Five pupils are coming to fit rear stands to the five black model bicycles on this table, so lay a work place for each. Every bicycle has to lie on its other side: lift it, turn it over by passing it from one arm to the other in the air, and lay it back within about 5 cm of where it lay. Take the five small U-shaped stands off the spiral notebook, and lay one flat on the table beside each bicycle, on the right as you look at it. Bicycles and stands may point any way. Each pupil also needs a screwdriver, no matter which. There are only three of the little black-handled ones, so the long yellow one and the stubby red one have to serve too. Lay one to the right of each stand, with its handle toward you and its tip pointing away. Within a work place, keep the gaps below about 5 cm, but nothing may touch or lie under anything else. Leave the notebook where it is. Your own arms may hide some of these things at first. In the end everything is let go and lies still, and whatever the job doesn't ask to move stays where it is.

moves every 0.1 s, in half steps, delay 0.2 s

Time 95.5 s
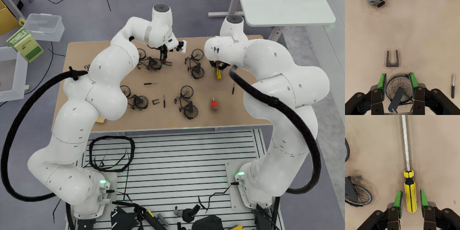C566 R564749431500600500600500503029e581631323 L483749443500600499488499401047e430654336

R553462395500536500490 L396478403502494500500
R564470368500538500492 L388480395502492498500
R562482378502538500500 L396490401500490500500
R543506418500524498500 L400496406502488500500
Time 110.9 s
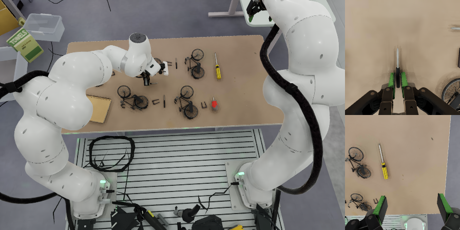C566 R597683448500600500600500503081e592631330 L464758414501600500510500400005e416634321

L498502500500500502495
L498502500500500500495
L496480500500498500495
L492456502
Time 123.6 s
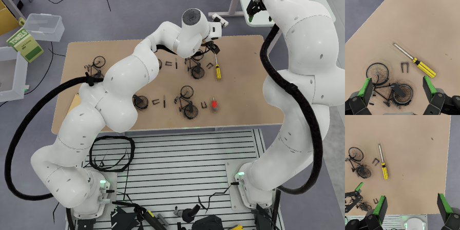C566 R597683448500600500600500503081e592631330 L546721446534587536568504427081e444662333

hold
hold
hold
hold
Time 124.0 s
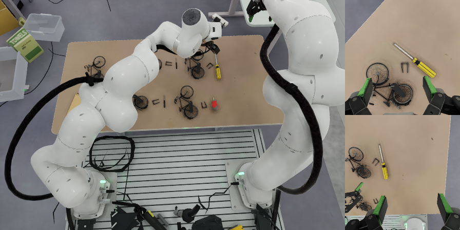C566 R597683448500600500600500503081e592631330 L546721446534587536568504427081e444662333

done
